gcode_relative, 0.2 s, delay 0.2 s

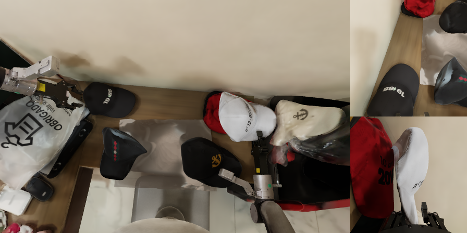R 366 -285 117, 100 8 1, 0 -3 100, 29. L 428 362 182, 13 -54 -83, -97 -23 -1, 44. Camera 190 2 818, 30 2 -95, 9 -100 1

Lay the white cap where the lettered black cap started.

T1 G91 G1 X2.4 Y0.1 Z3.8 A-0.4 B-3.4 C1.6 S0.0
T2 G91 G1 X0.0 Y0.0 Z0.0 A0.0 B0.0 C0.0 S44.7
